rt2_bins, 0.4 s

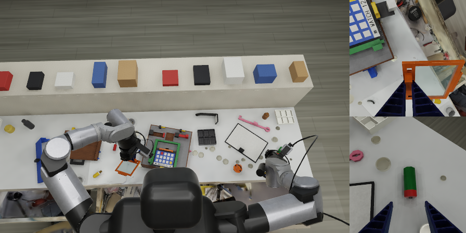R 337 -615 56, 50 -50 -71, -71 -71 0, 49. L 314 155 181, -29 -9 -95, -84 50 21, 11. Camera -1 -26 1341, 42 -2 -91, -4 -100 1

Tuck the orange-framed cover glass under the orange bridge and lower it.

0 128 128 128 128 128 128 134 128 122 128 115 123 90 255
